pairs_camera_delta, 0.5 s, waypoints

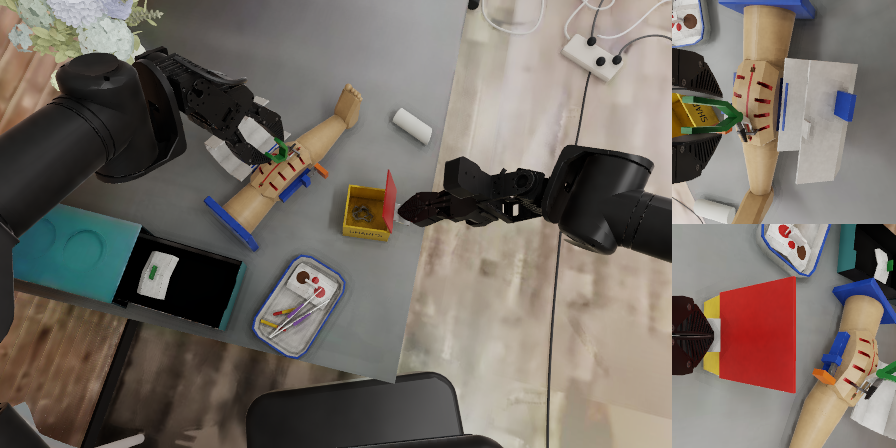R 135 -22 881, -64 14 76, 14 -95 29, 0. L -114 -133 787, 35 24 91, 54 -84 1, 35. Camera 901, 0 -29 -96

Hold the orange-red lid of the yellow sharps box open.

R: position x=+0 y=-1 z=-1 rotation rx=+0.0 ry=-0.2 rz=-0.5 | L: position x=+4 y=-2 z=+0 rotation rx=+0.0 ry=+0.2 rz=+0.1 grip=-35
